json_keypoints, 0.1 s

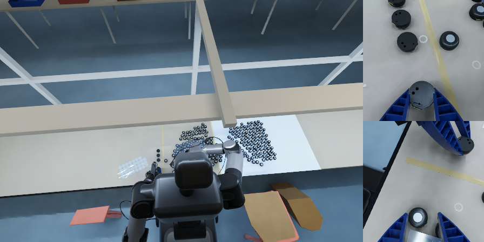R 229 69 50, -23 58 -79, 94 34 -2, 36. L 243 204 30, 63 -22 -74, -23 -97 9, 25. Camera -95 21 1420, 49 -3 -87, -8 -100 -1
{"right": {"points": [256.3, 0.3, 144.5, 202.6, 59.8, 50.9, 255.3, 79.0, 49.7]}, "left": {"points": [167.2, 230.2, 118.4, 238.4, 182.2, 31.7, 248.4, 225.4, 27.4]}}

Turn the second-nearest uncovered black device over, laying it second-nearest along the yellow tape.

{"right": {"points": [253.6, 1.6, 143.0, 199.6, 57.1, 47.0, 252.7, 77.9, 46.1]}, "left": {"points": [165.7, 228.9, 113.5, 238.2, 185.9, 26.0, 247.5, 222.5, 23.9]}}
